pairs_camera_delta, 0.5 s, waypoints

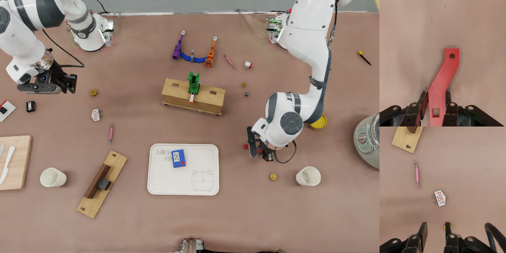R -457 -139 893, 2 33 94, -100 1 2, 26. L 321 103 1056, 2 33 94, -10 -94 33, 25. Camera 1050, -2 -33 -94

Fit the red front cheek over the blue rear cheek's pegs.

R: position x=+0 y=+0 z=+0 rotation rx=-0.1 ry=+0.2 rz=+0.0 grip=+1 | L: position x=+0 y=-2 z=-1 rotation rx=+0.2 ry=+0.2 rz=+0.6 grip=-25
